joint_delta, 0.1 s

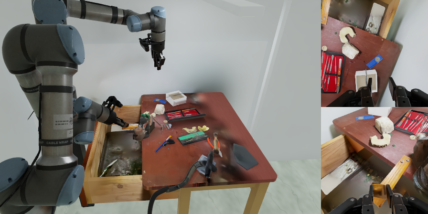R joints -7 -122 -137 25 62 32, 324 178 27, 53 47 -71, 66 -75 0, 27. L joints -70 -94 -99 -73 99 182, 525 404 254, 0 17 -98, -32 93 16, 35. Camera 386 -820 742, 11 84 -53, 99 -12 1

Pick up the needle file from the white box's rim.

R500500500500500500473 L494404540555500494499
